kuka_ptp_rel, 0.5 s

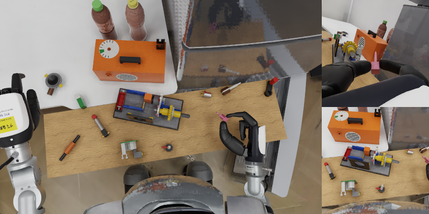R joints 33 -31 8 28 0 -66 -22, 233 -186 127, 62 78 3, 73 -59 34, 13, tips -19 107 185, -18 134 192, -18 100 111, -38 101 108, -57 106 101. L joints 46 56 35 -27 34 8 18, 321 355 289, 81 0 -59, 58 10 81, 35, tips 10 97 191, 12 148 197, 12 102 112, 31 108 109, 49 113 101. Camera 117 22 891, 21 -1 -98, -5 -100 0

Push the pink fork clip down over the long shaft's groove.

R: PTP_REL {A1 -15.08, A2 -0.30, A3 -12.98, A4 21.21, A5 -24.96, A6 -20.16, A7 -0.16}
R: GRIP(0.0)
L: GRIP(39.6)
